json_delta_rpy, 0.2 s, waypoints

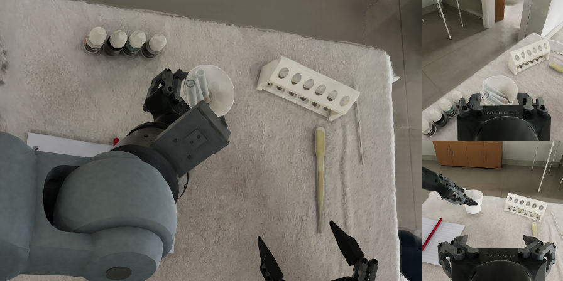R 307 -337 108, 79 22 -56, 27 -96 -1, 102. L 463 -216 68, 57 -48 -67, -65 -76 0, 67. Camera 281 24 700, 18 -37 -91, 9 -92 39

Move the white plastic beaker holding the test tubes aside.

{"left": {"position": {"x": -8.3, "y": 34.4, "z": 10.0}, "rotation": {"roll": 3.6, "pitch": 2.6, "yaw": -16.0}, "grip": 0.56}}
